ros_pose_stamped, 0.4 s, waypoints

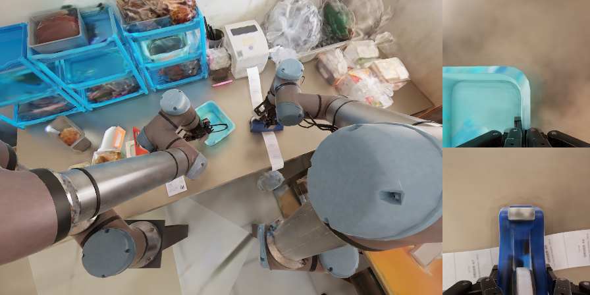R 501 -200 47, 0 0 -100, -100 -5 0, 56. L 429 94 39, 12 -16 -98, -60 77 -20, 4. Camera 81 16 777, 37 -1 -93, 0 -100 2
right_pose: {position: {x: 0.5006, y: -0.2002, z: 0.0472}, orientation: {x: 0.724, y: -0.690, z: -0.002, w: 0.000}}
right_gripper: {position: 0.0558}
left_pose: {position: {x: 0.4295, y: 0.0941, z: 0.0390}, orientation: {x: -0.323, y: 0.941, z: -0.097, w: 0.032}}
left_gripper: {position: 0.0037}

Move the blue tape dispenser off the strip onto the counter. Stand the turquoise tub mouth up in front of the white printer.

right_pose: {position: {x: 0.5002, y: -0.2001, z: 0.0625}, orientation: {x: 0.723, y: -0.691, z: -0.002, w: 0.000}}
right_gripper: {position: 0.0160}
left_pose: {position: {x: 0.4302, y: 0.0944, z: 0.0553}, orientation: {x: -0.322, y: 0.941, z: -0.100, w: 0.033}}
left_gripper: {position: 0.0000}
